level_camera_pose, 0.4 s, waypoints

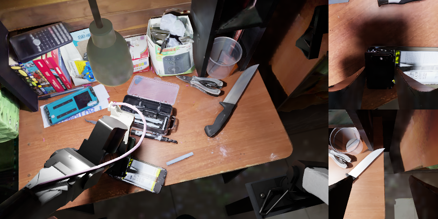R 341 463 383, -17 57 81, 98 1 19, 87. L -128 720 177, 17 88 45, 95 -2 -32, 43. Camera 762, 0 91 41, 100 0 0
R585616346483557581598501519087 L468680294517588545595498468043

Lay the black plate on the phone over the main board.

L469680294519587546594498465031
